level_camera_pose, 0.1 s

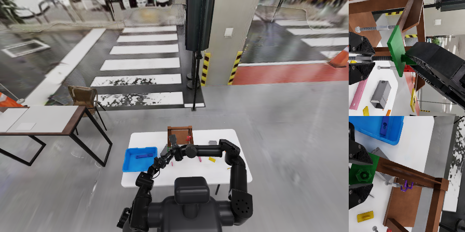R -48 1081 572, -17 79 59, 96 0 29, 33. L -54 1173 568, 69 13 72, 72 0 -69, 13. Camera 1376, -2 76 65, 100 3 0
R488770393483579559596500529033 L487793392569513572572500431013

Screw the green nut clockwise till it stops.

R488770393474579555590500544034 L487793392569513572572500431000
